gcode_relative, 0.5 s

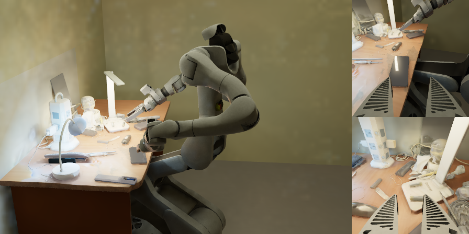R 286 -132 86, 70 42 -58, 52 -86 1, 65. L -54 198 92, 50 -64 -58, -79 -62 0, 93. Base. Camera -890 1518 818, 44 -83 -34, -88 -47 0

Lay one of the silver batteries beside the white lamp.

T1 G91 G1 X3.3 Y-18.4 Z-0.7 A0.3 B-0.2 C-0.7 S67.1
T2 G91 G1 X0.0 Y0.0 Z0.0 A0.0 B0.0 C0.0 S94.2
